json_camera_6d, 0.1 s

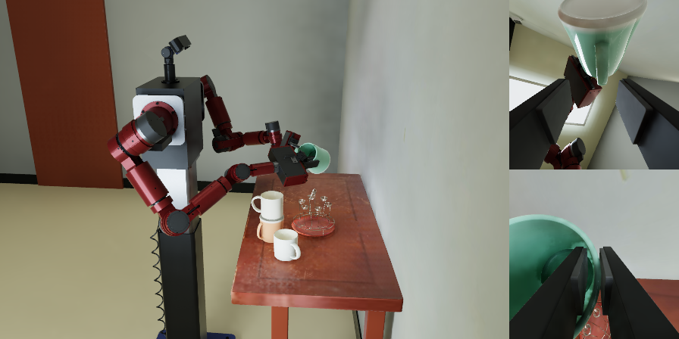R 210 -28 1623, 92 -13 38, 35 71 -60, 11. L 147 -66 1756, 17 14 -98, 38 -92 -7, 44. Camera 904, 0 -94 -34
{"right": {"position": [0.210, -0.028, 1.623], "rotation": [0.191, -0.687, -0.701, 0.352, 0.715, -0.604], "gripper": 0.011}, "left": {"position": [0.147, -0.066, 1.756], "rotation": [0.908, 0.364, 0.209, 0.385, -0.920, -0.069], "gripper": 0.044}}

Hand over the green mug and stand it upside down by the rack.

{"right": {"position": [0.210, -0.028, 1.623], "rotation": [0.191, -0.687, -0.701, 0.352, 0.715, -0.605], "gripper": 0.000}, "left": {"position": [0.158, -0.071, 1.763], "rotation": [0.866, 0.440, 0.236, 0.452, -0.892, 0.002], "gripper": 0.043}}
